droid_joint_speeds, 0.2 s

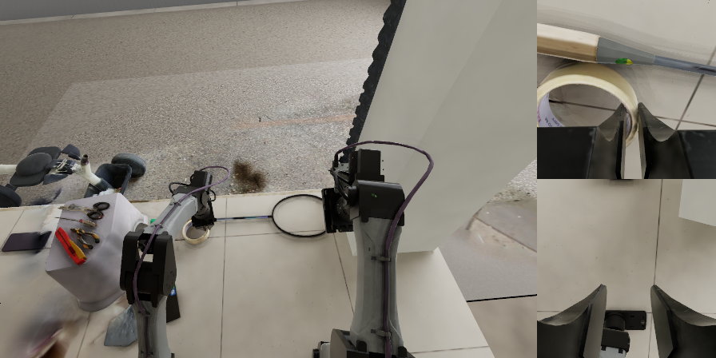R joints -11 86 111 -88 -6 -10, 276 -252 301, 47 1 -88, 0 -100 -1, 42. L joints -10 126 100 -47 -7 -20, 455 134 33, 31 7 -95, 19 -98 -1, 10. Camera -42 -57 886, 64 -4 -77, -7 -100 0

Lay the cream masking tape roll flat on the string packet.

[0.00, 0.00, 0.00, 0.00, 0.00, 0.00, 0.51, 0.00, -0.02, 0.15, -0.16, 0.01, -0.01, 1.00]
